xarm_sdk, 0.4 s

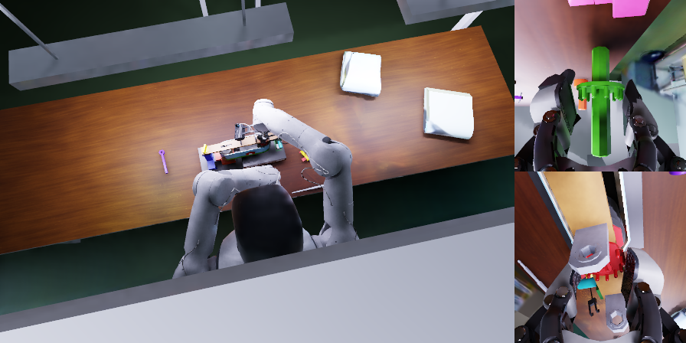R 513 -95 165, 1 0 -100, 98 -21 1, 44. L 271 67 48, -11 56 -82, -98 -19 0, 46. Camera 63 16 1425, 23 -4 -97, -20 -98 -1
right.set_servo_cartesian([512.6, -94.6, 164.8, 179.4, 0.1, 77.8])
right.set_gripper_position(311)
left.set_servo_cartesian([271.2, 67.2, 47.8, 179.9, 34.9, -79.3])
left.set_gripper_position(326)

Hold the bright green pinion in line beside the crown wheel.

right.set_gripper_position(201)
left.set_servo_cartesian([271.5, 67.7, 73.5, 180.0, 35.0, -79.3])
left.set_gripper_position(203)
